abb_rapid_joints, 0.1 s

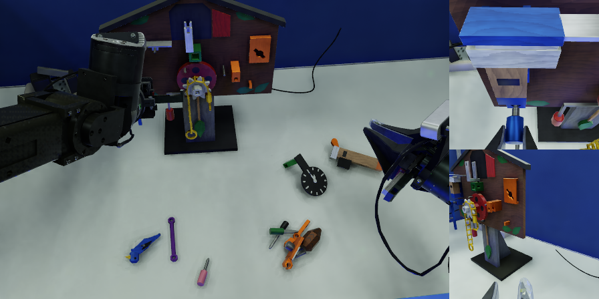R joints -11 95 21 85 -49 8, 370 -240 188, 77 63 8, 63 -77 0, 14. L joints -28 100 75 -4 -25 -12, 487 126 192, 87 -1 -50, -2 -100 -1, 13. Camera -43 22 618, 68 -6 -73, -9 -100 0
T_ROB_R: MoveAbsJ [-10.8,95.4,21.5,84.8,-49.3,7.6], vmax, fine, tool0;
T_ROB_R: g_MoveTo 14.1;
T_ROB_L: MoveAbsJ [-28.2,100.0,75.3,-4.3,-24.5,-11.9], vmax, fine, tool0;
T_ROB_L: g_MoveTo 12.7;

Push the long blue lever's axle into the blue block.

T_ROB_R: g_MoveTo 12.9;
T_ROB_L: MoveAbsJ [-27.8,100.7,76.1,-4.4,-23.9,-11.7], vmax, fine, tool0;
T_ROB_L: g_MoveTo 0.0;
